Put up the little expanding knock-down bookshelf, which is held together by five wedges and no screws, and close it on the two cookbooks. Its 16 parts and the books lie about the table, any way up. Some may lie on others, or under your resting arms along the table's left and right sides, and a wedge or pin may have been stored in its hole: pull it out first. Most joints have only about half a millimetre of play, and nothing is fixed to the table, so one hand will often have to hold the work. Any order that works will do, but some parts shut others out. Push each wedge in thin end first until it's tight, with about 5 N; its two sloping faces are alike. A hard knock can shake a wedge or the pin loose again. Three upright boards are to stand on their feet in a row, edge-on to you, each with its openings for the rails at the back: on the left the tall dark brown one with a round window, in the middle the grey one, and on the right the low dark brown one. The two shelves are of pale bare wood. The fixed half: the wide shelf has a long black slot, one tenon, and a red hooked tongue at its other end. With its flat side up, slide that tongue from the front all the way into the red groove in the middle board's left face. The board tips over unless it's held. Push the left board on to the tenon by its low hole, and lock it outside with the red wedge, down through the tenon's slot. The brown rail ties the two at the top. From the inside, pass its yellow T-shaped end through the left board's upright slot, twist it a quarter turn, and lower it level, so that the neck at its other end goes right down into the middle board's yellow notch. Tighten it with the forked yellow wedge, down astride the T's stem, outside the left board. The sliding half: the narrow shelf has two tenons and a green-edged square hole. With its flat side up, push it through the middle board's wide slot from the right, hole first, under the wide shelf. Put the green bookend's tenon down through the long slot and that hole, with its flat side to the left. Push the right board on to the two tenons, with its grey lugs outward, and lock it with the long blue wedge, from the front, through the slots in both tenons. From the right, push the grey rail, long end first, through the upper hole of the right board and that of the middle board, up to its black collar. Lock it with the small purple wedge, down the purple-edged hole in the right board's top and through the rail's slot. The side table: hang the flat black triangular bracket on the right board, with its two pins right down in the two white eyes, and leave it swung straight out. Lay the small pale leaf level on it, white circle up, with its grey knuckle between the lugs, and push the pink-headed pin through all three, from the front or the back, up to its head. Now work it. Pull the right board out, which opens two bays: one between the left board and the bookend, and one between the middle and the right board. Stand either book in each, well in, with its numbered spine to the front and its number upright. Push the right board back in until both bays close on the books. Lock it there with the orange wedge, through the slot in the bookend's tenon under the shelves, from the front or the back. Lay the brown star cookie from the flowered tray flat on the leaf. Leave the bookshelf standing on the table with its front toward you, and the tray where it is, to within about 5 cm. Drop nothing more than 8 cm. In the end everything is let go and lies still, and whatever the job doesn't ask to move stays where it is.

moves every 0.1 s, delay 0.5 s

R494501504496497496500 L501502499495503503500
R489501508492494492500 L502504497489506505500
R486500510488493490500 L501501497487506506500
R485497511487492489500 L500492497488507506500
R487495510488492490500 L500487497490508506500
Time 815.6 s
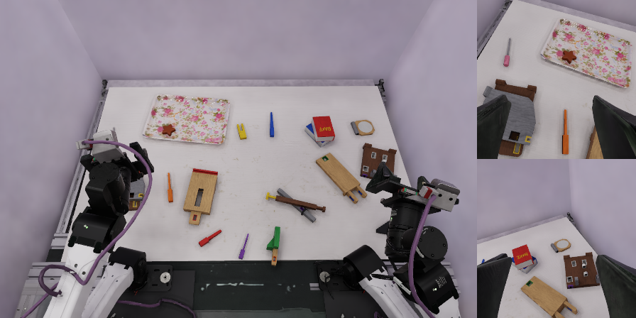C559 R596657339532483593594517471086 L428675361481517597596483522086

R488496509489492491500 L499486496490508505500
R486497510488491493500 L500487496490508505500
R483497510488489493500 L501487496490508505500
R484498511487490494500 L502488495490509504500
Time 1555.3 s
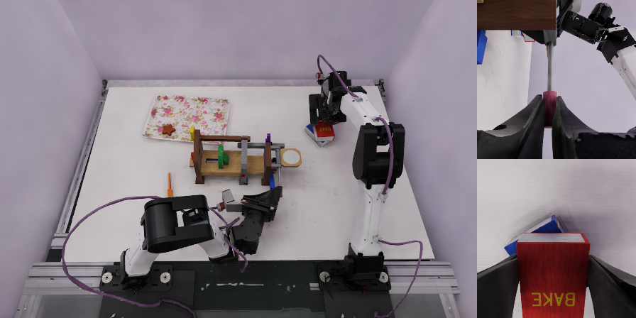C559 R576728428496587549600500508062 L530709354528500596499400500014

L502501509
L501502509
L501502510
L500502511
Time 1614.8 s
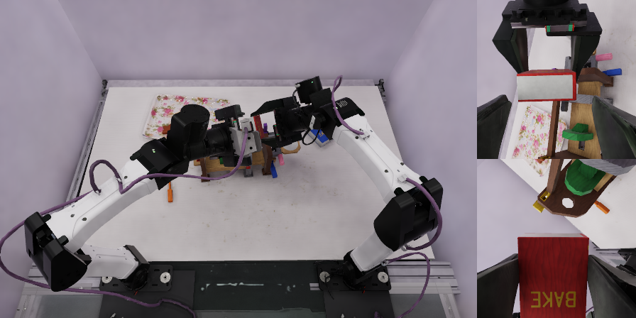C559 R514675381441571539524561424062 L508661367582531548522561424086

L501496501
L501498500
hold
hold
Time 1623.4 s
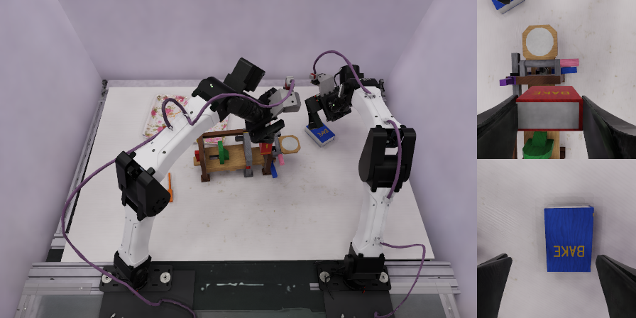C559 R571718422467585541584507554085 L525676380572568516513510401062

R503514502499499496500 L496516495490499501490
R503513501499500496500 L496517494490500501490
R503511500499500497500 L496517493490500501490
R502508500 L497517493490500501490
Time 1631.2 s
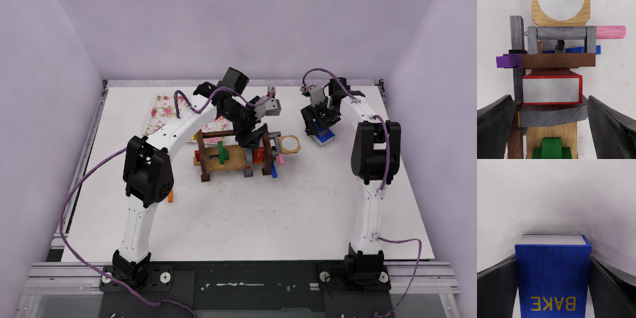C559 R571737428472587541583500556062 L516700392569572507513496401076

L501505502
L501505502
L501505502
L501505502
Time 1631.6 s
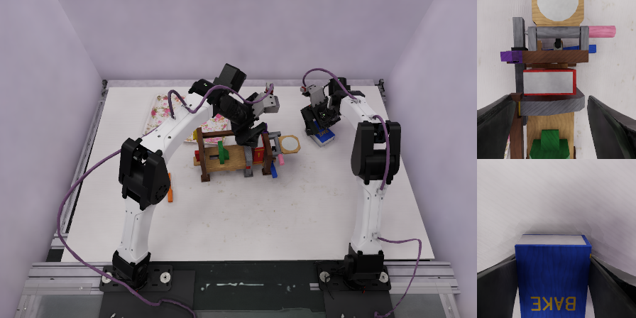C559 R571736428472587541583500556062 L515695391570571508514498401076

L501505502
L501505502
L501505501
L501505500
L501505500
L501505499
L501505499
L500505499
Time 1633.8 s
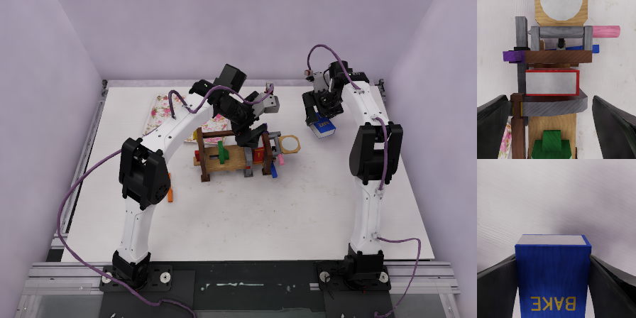C559 R568720425476590537592509539062 L515696391570571509515499401086

R475454479497517513490
R472454478497517514490
R470454476496517516490
R473457477497515515490
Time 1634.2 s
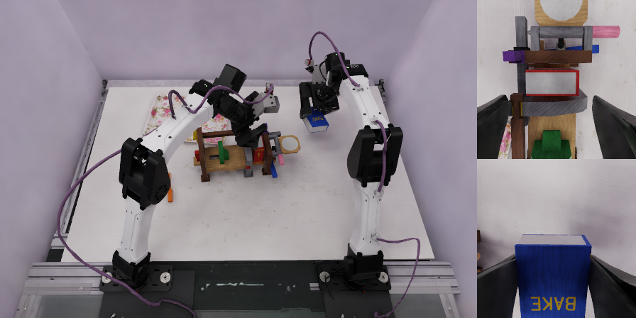C559 R561710423474588539595517525062 L515696391570571509515498401086

R469455475496515517490 L499482499502501500500
R466453473495517519490 L498465498503501499500
R468457473494516518490 L497453498507501496500
R472462473494514516490 L497448500511501494500
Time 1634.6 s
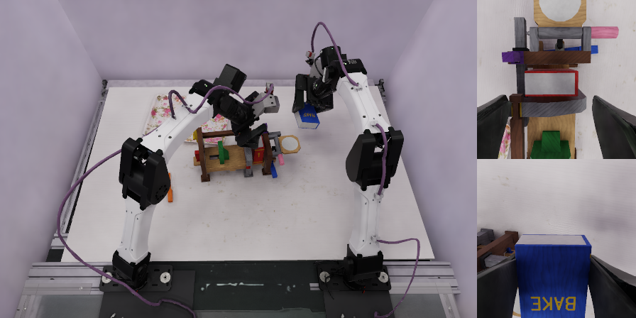C559 R553701420472587541596527510062 L515696391570571509514498401086

R477468475494512515490 L494455497511501493500
R481472476494511514490 L492449497514501492500
R477471472492513516490 L489442494518501490500
R471469468490515518490 L486438493522501488500
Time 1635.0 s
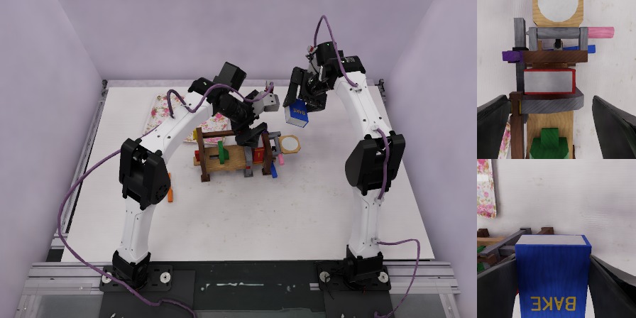C559 R544692416466584543592539495062 L515692391571570509514499401086

R466466464489516521490 L483442490523501488500
R464465463488517522490 L483445489524501487500
R467466463488517523490 L483450489525501488500
R470468465488518523490 L484456489525501488500
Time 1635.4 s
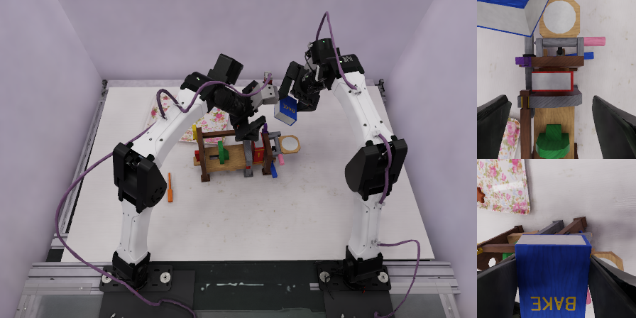C559 R536684412461581544585550483062 L514683390574566513514505401086

R474474466488517521490 L484460489525501489500
R476477467488516520490 L484463488525501489500
R480481471489514519490 L483465487525501489500
R484485474490513517490 L483468486525500489500
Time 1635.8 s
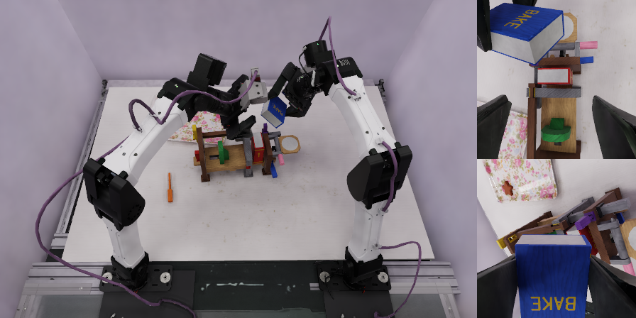C559 R526677403455579542573560466062 L509670384580556522515518403086

R488489477490513516490 L484471485526500489500
R489492478490513515490 L485472486526499489500
R491498478491512514490 L487479486525499490500
R493502479492511512490 L489483488523498491500
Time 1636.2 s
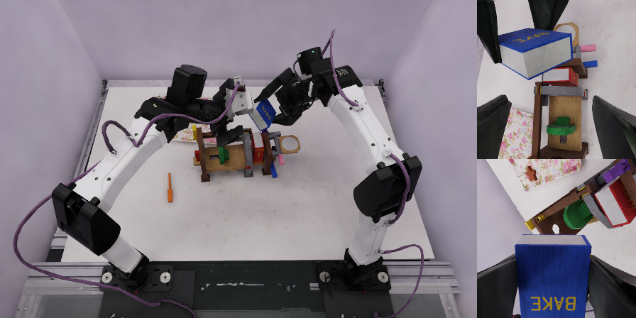C559 R518672394448575541556566449062 L504663377585544530516532407086

R496500485494508510490 L493486495518498494500
R498502491496507508490 L502488501515498496500
R500504495497507507490 L508489506512498497500
R501509493496506505490 L509495507510498498500
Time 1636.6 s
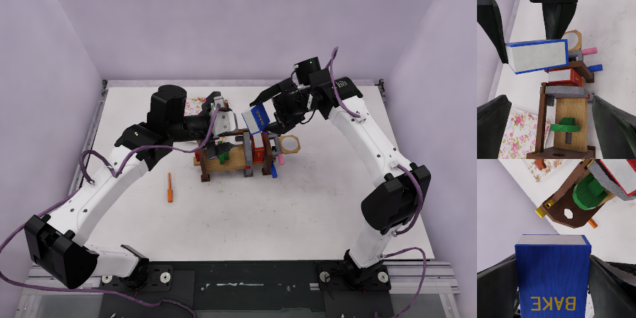C559 R514671387444573540539565435062 L498660368589529536519547414086

R502508493497505504490 L508497507508497499500
R501503494499504504490 L505495509507496499500
R502499495500503503490 L505496509507495499500
R502497495501502503490 L505498509506495499500
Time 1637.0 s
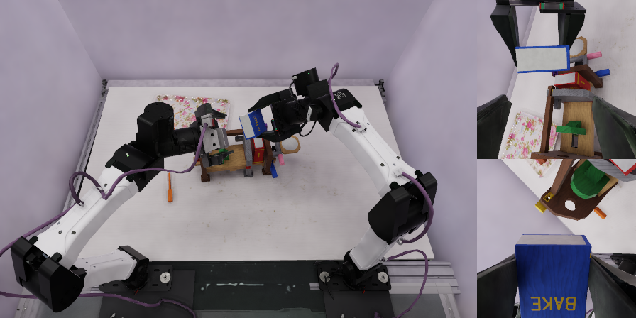C559 R513673384443572539530563429062 L497659365590521538521554419086

R502496496 L506501509506496500500
R502496495 L505500509506496500500
R503497494 L503498509506495500500
R503497495 L502497509505495500500
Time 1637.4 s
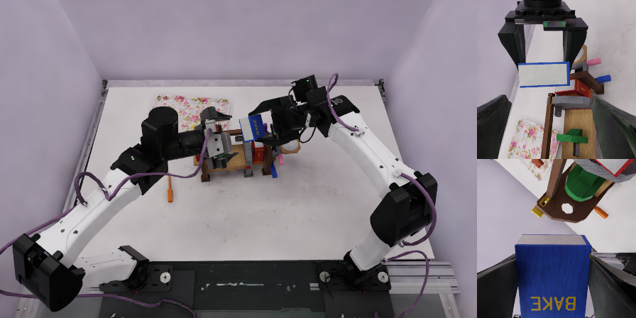C559 R513677383443572539525560424062 L500660364591518537521557421086

R501498497 L500496509505495500500
L499495510504495500500
R500503500 L499495510504496500500
R500503500 L499496509504496500500
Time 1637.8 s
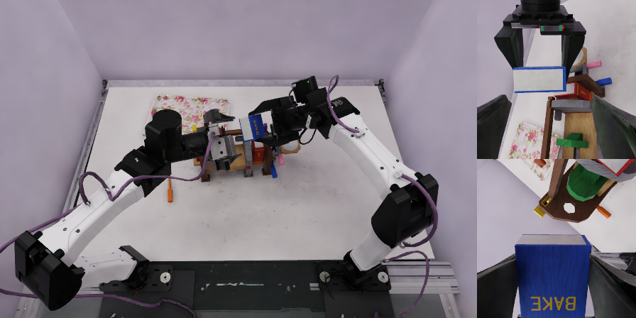C559 R513676383442571540524561424062 L502661364591517537521558421086

R500502500 L499496508504496500500
L499496506503497500500
L500496503
L500498501
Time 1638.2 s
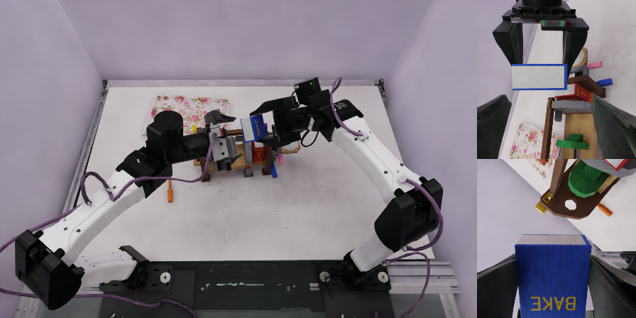C559 R513675382442570541523562425062 L502661364591517537521559422086

hold
L501498499
L501498499
L501498499
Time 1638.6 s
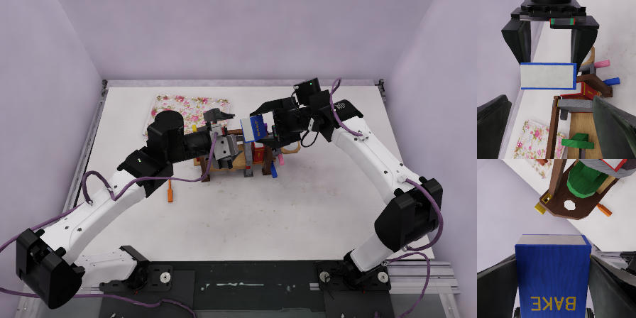C559 R513675382442570541523562425062 L502661366590516541524561424086

L500498499
L500498499
L500498499
L500498499
L500498499
L504498502501501499500
L509497504
L513498506
L515497506
L510494505
L508493505502499498500
L506493506503499498500
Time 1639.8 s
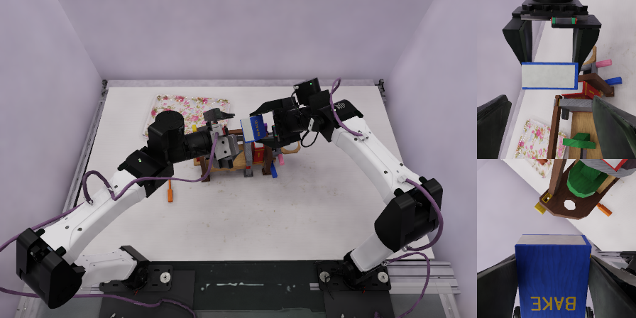C559 R513675382442570541523562425062 L502661366590516541524561424086

L508494506
L508495506
L509495506501499499500
L508494506
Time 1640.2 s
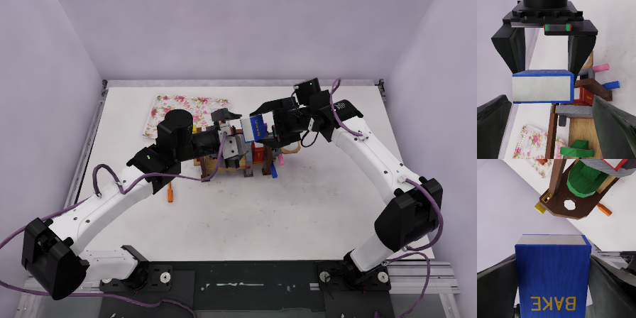C559 R513675382442570541523562425062 L506663367590517539522561423086

L506493506
L503494504
L501494503
L500493503
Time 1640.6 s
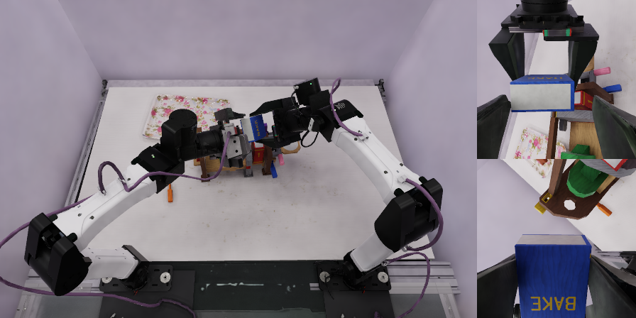C559 R513675382442570541523562425062 L509663368591517539521561424086

L500493503
L500493502
L500494502
L500497501
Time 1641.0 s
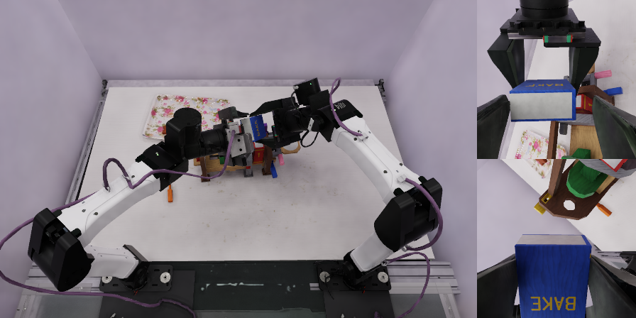C559 R513676382442571540523562425062 L510663369591517539521561424086

hold
hold
hold
hold
L500500500499501500460
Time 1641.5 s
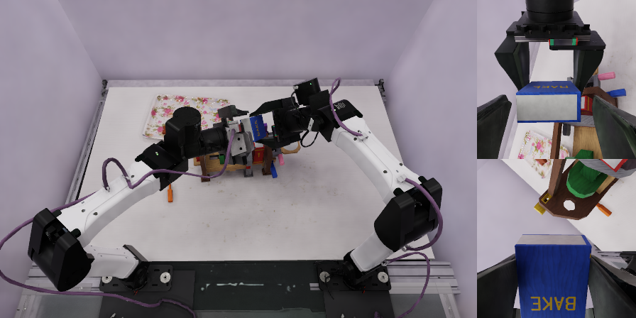C559 R513676382442571540523562425062 L510662370590516540522562425086

L500500500500501500460
L500500500500501500460
L501500499500501500460
L501500499500501500460
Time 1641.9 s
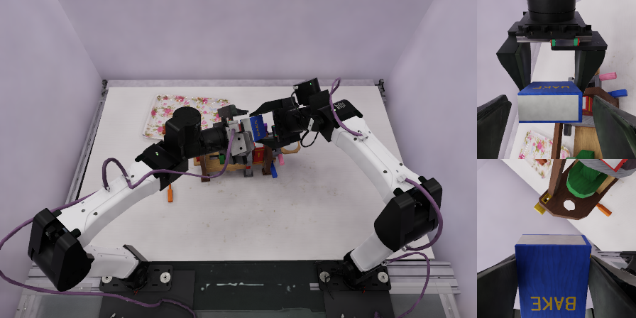C559 R513676382442571540523562425062 L510662370590516540523562425086

L501500499500501500460
hold
hold
hold
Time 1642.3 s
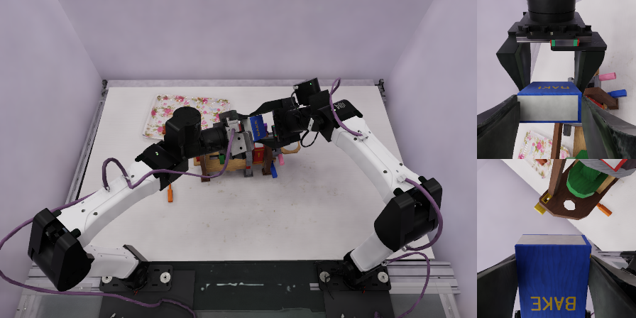C559 R513676382442571540522562425062 L510662370590516540523562425062

hold
R500500499500500499525
R500501499499500499525
R504498496499500499523
R507496493498499499500 L499498500
R511490490 L498496500
R513483488 L498496500
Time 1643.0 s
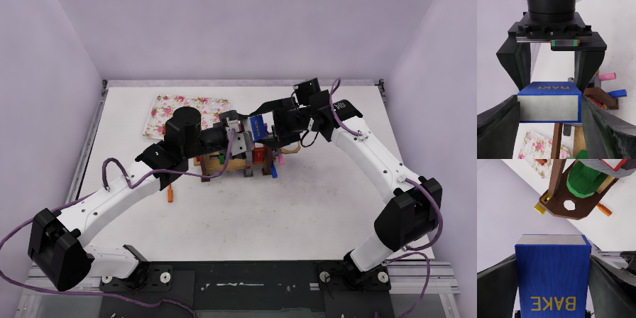C559 R513676382442571540522562425062 L510662370590516540523562425062

R519472487502500500500 L499496499
R525464486504501500500 L499496500
R533469485505499501500 L499496500
R538478485504496500500 L498496500
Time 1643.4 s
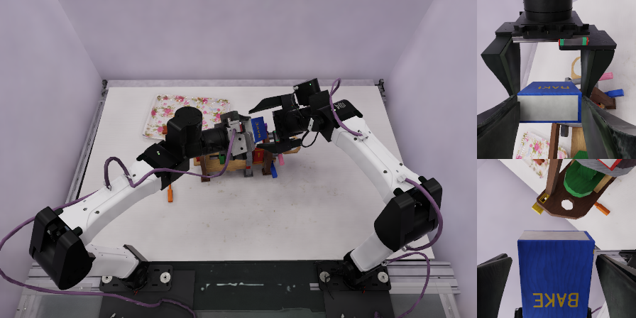C559 R513676381442572539523560423085 L511663370591517539521561424062

R536490488502495500500 L498499501497499502490
R530498491501495499500 L497502502494499505490
R523500491501495499500 L497505503490499508490
R520499491501495500500 L496512504487498510490
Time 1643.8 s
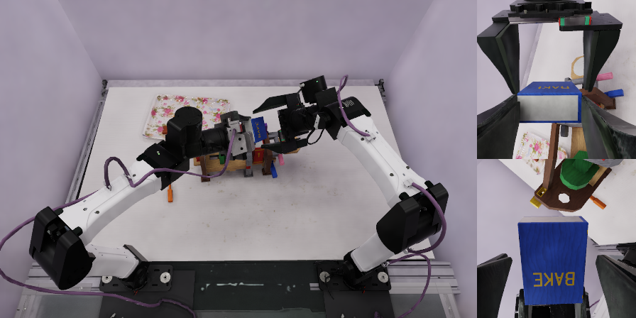C559 R518670378441571539523560424085 L511663370591517538521561424062

R526496501504496502500 L495519508485498513490
R532494511507497505500 L493523511484498514490
R531493515508498505500 L492521512485498513490
R522494525510497507500 L490519511486499512490
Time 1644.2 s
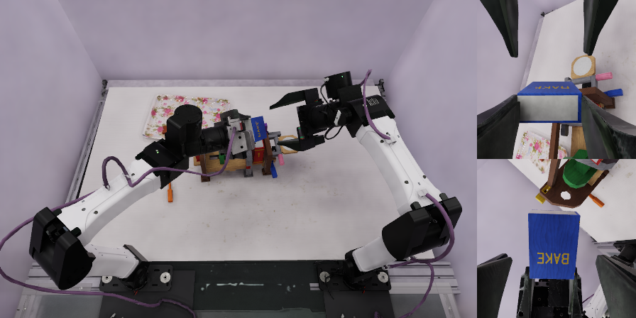C559 R528667377440570539524562425085 L511660369591518538521560423062

R511495533511496508500 L490519508487500511490
R506496544512496510500 L490519508487501511490
R504496537511497508500 L492519505490501509490
R504492539513497508500 L490519505488501510490
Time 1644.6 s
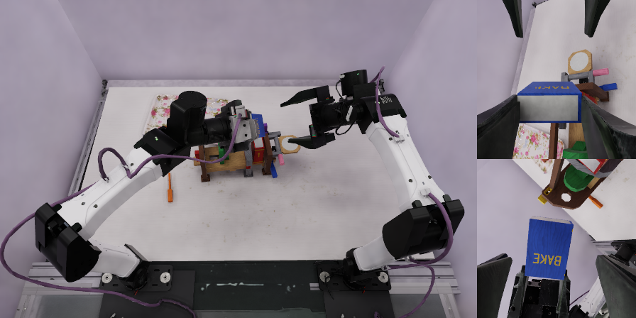C559 R535666380438567541522565427085 L511659371589528537518555418062

R503487540516497509500 L488520505487501510490
R503487536514497508500 L489516506488501509490
R503491541515497509500 L487519506486501510490
R503490543515496511500 L485522503484501511490
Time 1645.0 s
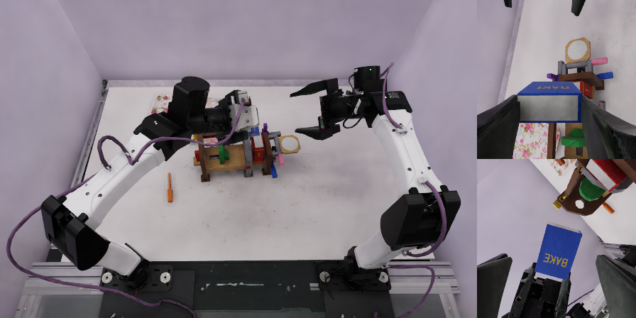C559 R540666389433560544518570431085 L509659375586537536516548414062

R502490545517495512500 L483523503482502512490
R503491547518494513500 L480525502480501512490
R503493543519493513500 L478527498479501512490
R502493539520492512500 L477529494478502511490
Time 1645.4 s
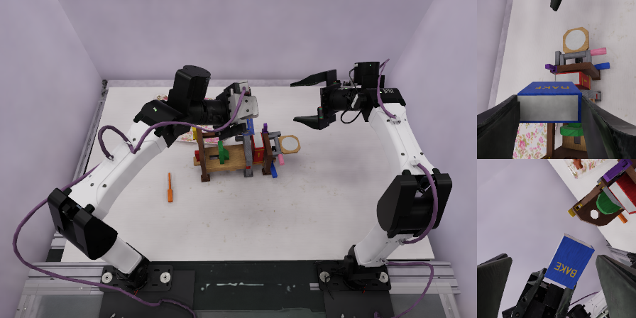C559 R540667400427550547514577438085 L506659377582546534514541410062

R503494534521491511500 L477529490477502510490
R503496531521490511500 L476528488477502509490
R504499526521489510500 L477527489478502508490
R505503523520489509500 L477526489478502507490
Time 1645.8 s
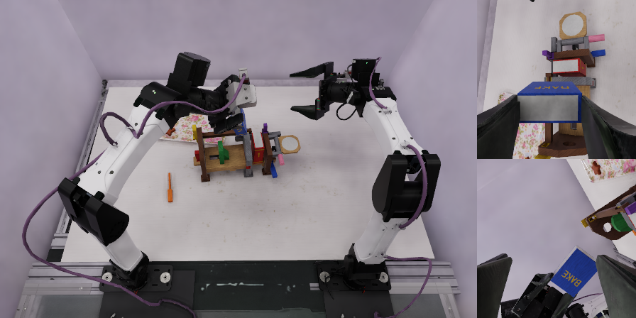C559 R540670411421539548509584446085 L502660381579554530513533406062

R506508517520488508500 L475531489481502506490
R506511513520488507500 L474537488482501505490
R507516507520487506500 L478538486485501503490
R507520504520487505500 L483537485487502502490
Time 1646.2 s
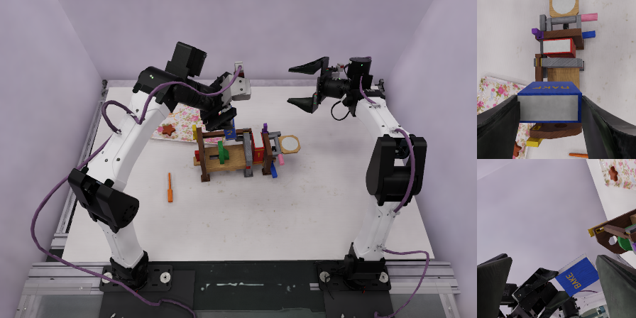C559 R539675423413522545503592460085 L495664382573565522513518402062

R507525499520487503500 L489527484491503500490
R507529495520487502500 L492515486496503498490
R507532491519488501500 L495507488498503498490
R506534488519489500500 L497505490497503498490
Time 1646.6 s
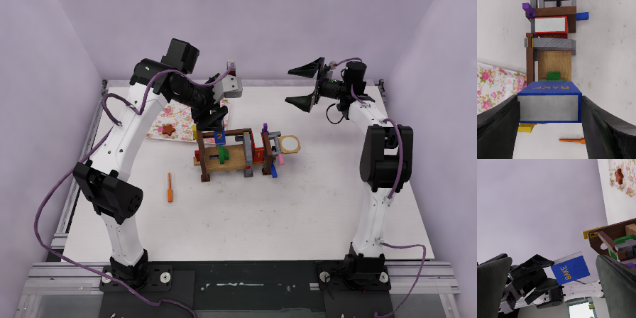C559 R539681427408511538500596471085 L490669382570570516515509401062

R506521491515492500500 L498504492497503498490
R504522490512494500500 L498506491496502498490
R503522489509496500500 L498506491495502498490
R502524490507497499500 L498507491495502498490
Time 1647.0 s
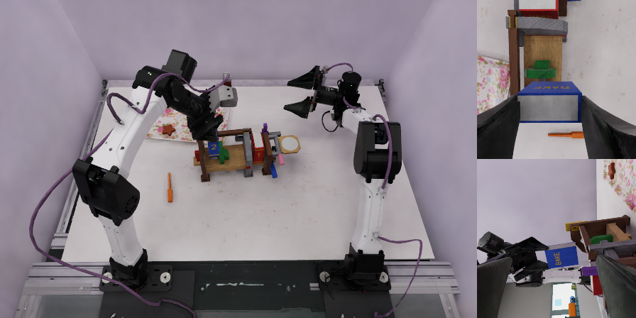C559 R539694427403502524498599486085 L486677380568573512515502401062

R499525488503498500500 L498506491495502499490
R497524487 L498505492496502500490
R495522487500499500500 L499502493
R494520488 L499501494
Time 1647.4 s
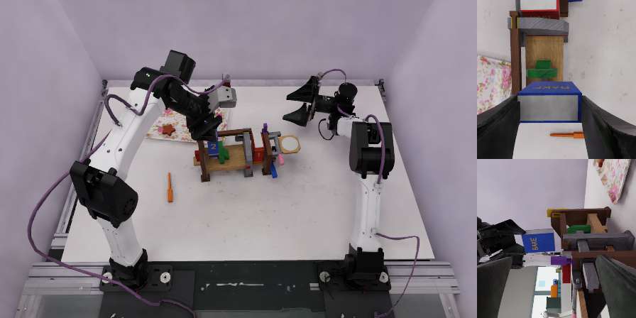C559 R539702423401499515499600497085 L486677380568572512514503401062

R495516491 L499501496
R494515492 L499501498
R494513492
R495513493500501500500
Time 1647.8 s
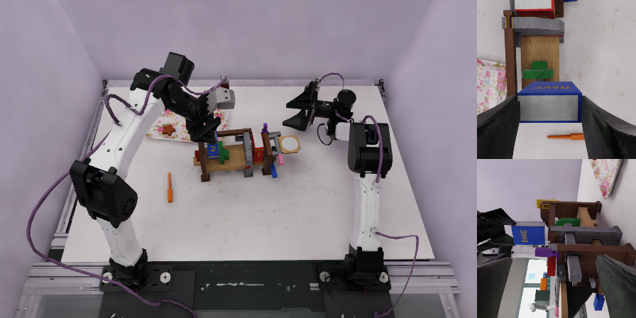C559 R539708420401499512499600501085 L486678379570571509513500401062

R495513493
R497510495
R497509497
R498507498
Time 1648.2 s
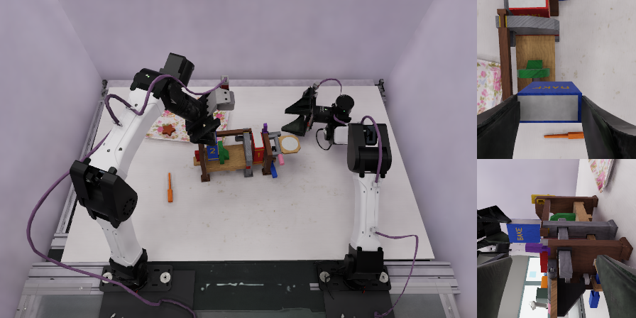C559 R539710418401499511499600500085 L486678378569572508512499401062

R499506499
R499506499
R499506499
R499505500
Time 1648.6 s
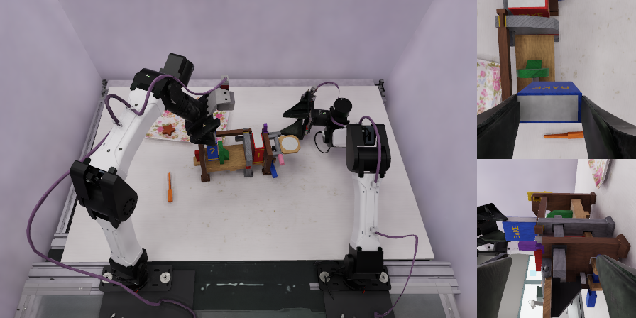C559 R537712416401500510500600499085 L485678378569572508512499401062

R499503501
R499501502
R499500502
R500500502
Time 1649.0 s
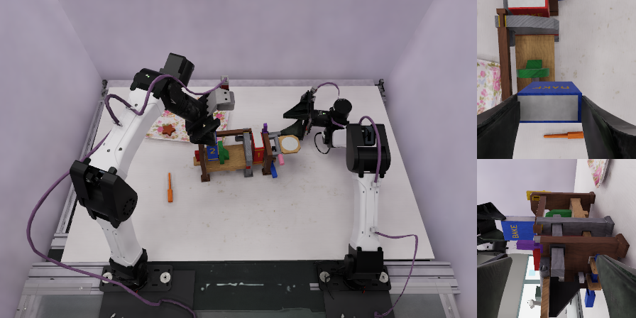C559 R537713415401500510500600500085 L485678378569572508512499401062

R500500502
hold
hold
hold
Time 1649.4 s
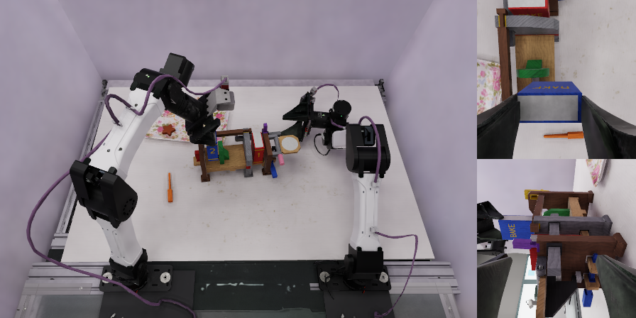C559 R537714415401500510500600500085 L485678378569572508512499401062

hold
R500500500500499500460 L499504504501499499490
R500500500500499500460 L499509507502500499490
R500500500500499500460 L499513508
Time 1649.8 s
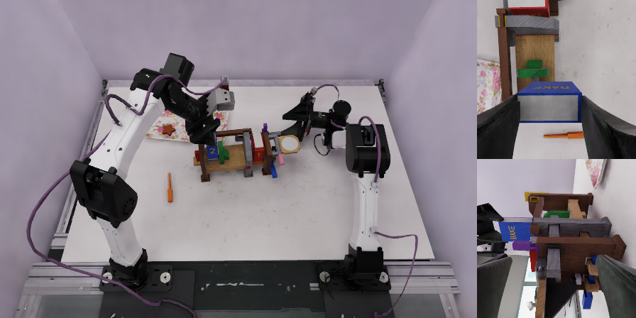C559 R537714415401500512500600500085 L485678378569572508512499401062

R500500500500499500486 L499514510503500499490
R496500497500500500491 L499517513504500499490
R493500494 L500519516505500499490
R489499490 L499520519505500498490
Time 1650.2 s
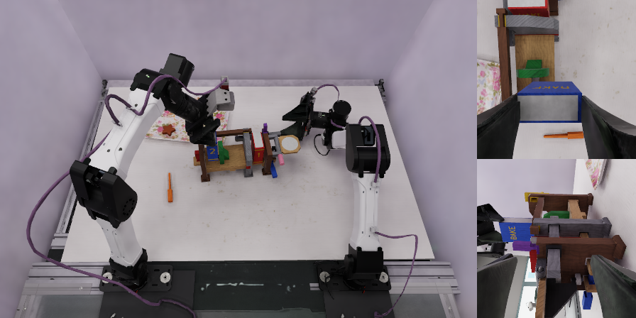C559 R537714415401500512500600500061 L485679378569572508512499401062

R487498487 L500522520504500498490
R488494488 L499523519503500499490
R490488491504501500500 L500523518
R494483494506501500500 L501521515
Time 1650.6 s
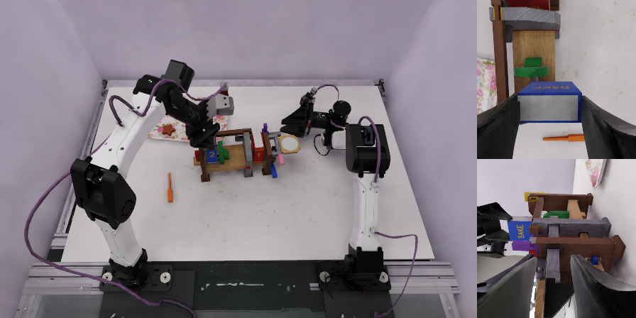C559 R537714415401500512500600500034 L485685379569572507513498401062

R495479496507501500500 L501522514
R496478495508501500500 L501522513
R495479494507500500500 L501522511
R494480492507499500500 L501521510498501500490
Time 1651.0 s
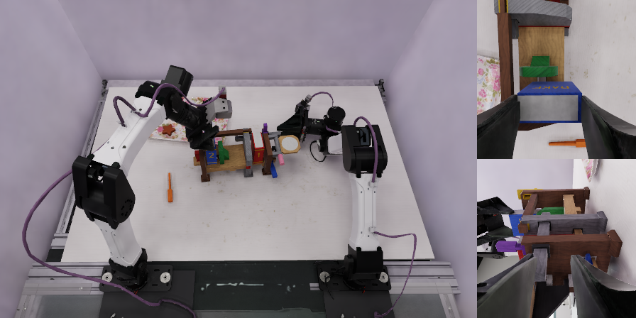C559 R533719411401500511500600494034 L484690382569572510514500401062

R492480491507498500500 L501521509
R492481490507498500500 L501520508
R493480491507497500500 L501520507497501500490
R495481492507497500500 L501520505497501500490
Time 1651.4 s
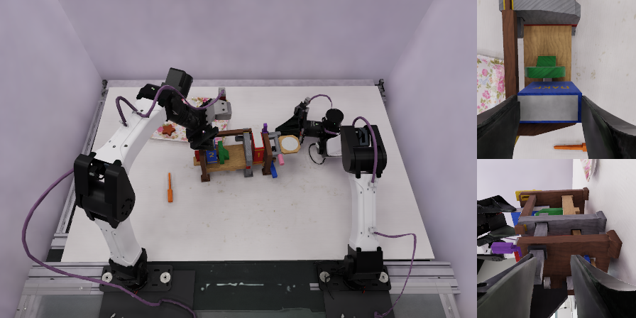C559 R532719410401500513500600494034 L483693384569571511514502401062

R495481492507496499500 L501517505497501500490
R495481492507496499500 L501515505
R495481492506496500500 L501513505
R495483492505496500500 L502512505
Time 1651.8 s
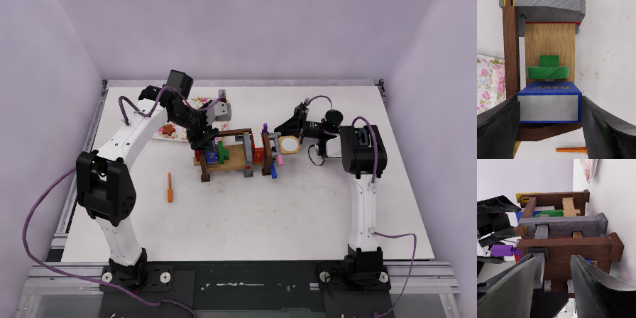C559 R531719410401500515499600494034 L483696385569572511513502401062

R497489494503497500500 L502511505
R500496496 L502511505
R504501501 L502510504
R505503503 L501504503
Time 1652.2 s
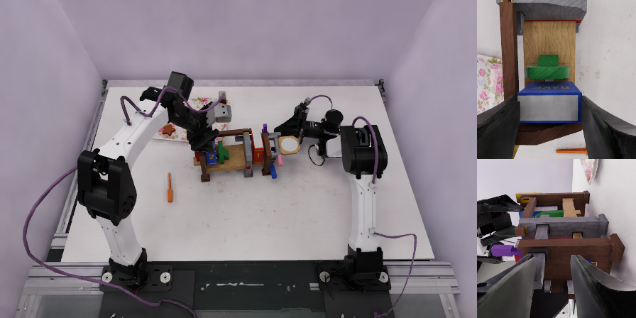C559 R531718409401500515500600496034 L483698385569572510513502401062

R505503504
R504503504
R504503504
R504503504
